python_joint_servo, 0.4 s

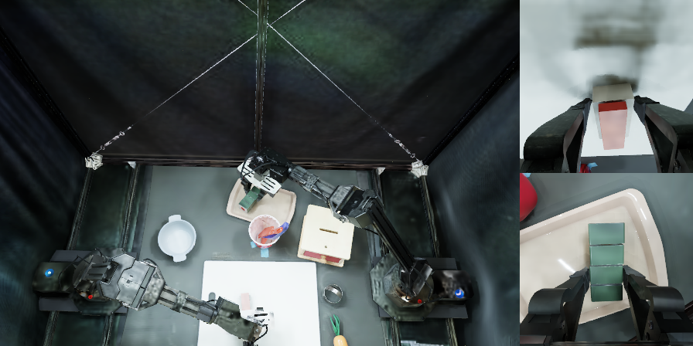R joints -37 47 -37 12 78 88, 295 9 35, -15 13 -98, 60 80 1, 36. L joints -18 32 -7 11 70 60, -92 21 24, 21 4 -98, -12 99 1, 40. Camera -209 7 1225, 44 -1 -90, 2 -100 2
right.servo_j([-0.654, 0.825, -0.638, 0.214, 1.362, 1.531])
right.gripper.move(0.036)
left.servo_j([-0.311, 0.552, -0.125, 0.195, 1.227, 1.053])
left.gripper.move(0.040)

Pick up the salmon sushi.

right.gripper.move(0.030)
left.gripper.move(0.031)
